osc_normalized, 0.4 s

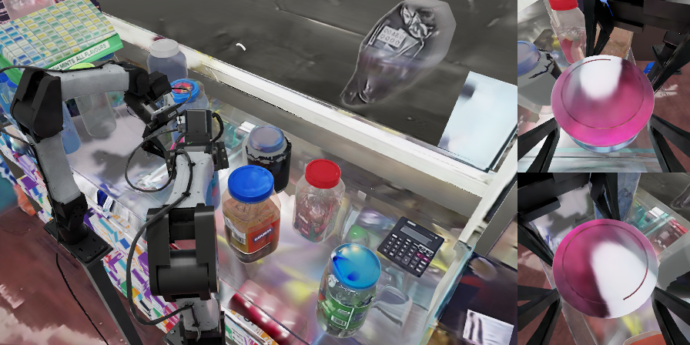R 277 38 206, 42 61 -68, 82 -57 0, 98. L 299 116 200, 3 -86 -51, -100 -4 1, 98. Camera -188 -531 852, 57 45 -69, 62 -78 0

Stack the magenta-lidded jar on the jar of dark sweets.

[-0.070, 0.121, 0.082, 0.105, -0.006, 0.134, -1.00, -0.049, -0.102, 0.068, -0.133, 0.009, -0.059, -0.98]
